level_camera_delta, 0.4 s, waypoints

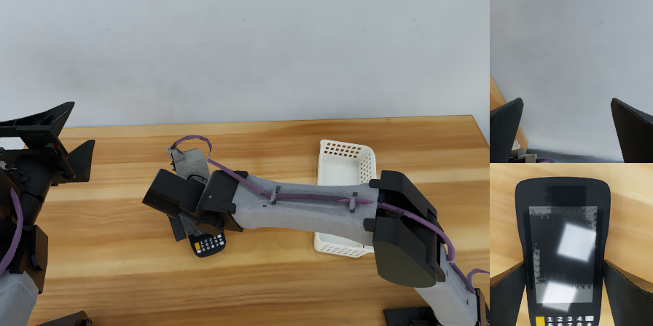R -64 683 285, -20 84 51, 93 0 37, 73. L -265 474 358, 0 12 99, -7 -99 12, 87. Camera 725, 4 85 53, 100 -4 0

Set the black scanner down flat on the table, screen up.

R501500500500500500459 L500502500501500500499
